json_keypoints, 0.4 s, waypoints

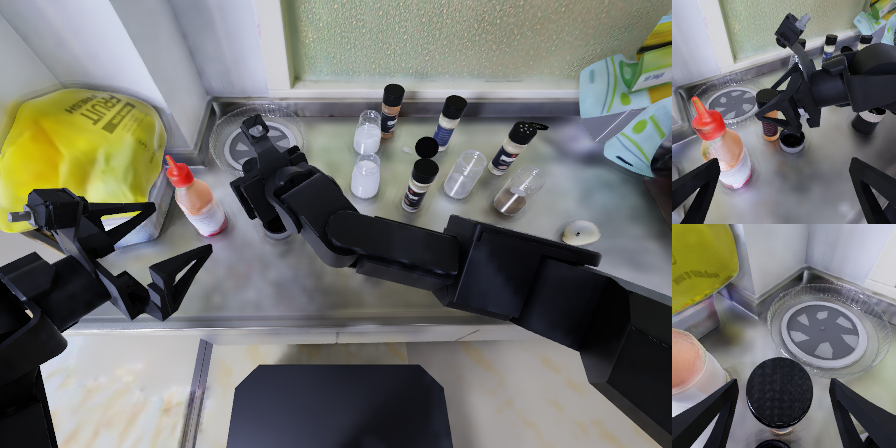R 539 147 99, 67 57 -47, 65 -76 0, 71. L 390 216 170, 77 -53 -35, -57 -82 -1, 99. Base. Camera 216 25 488, 50 -1 -86, 0 -100 1
{"right": {"points": [457.5, 78.4, 155.2, 509.2, 181.6, 99.3, 567.9, 112.6, 99.4]}, "left": {"points": [297.3, 279.7, 211.7, 356.2, 167.0, 169.9, 423.9, 264.8, 170.6]}, "base": [0.0, 0.0, 0.000]}

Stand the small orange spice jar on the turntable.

{"right": {"points": [456.7, 78.1, 151.6, 520.8, 166.2, 95.1, 553.9, 127.1, 95.0]}, "left": {"points": [297.3, 279.8, 211.6, 356.2, 167.0, 169.9, 423.9, 264.8, 170.5]}}
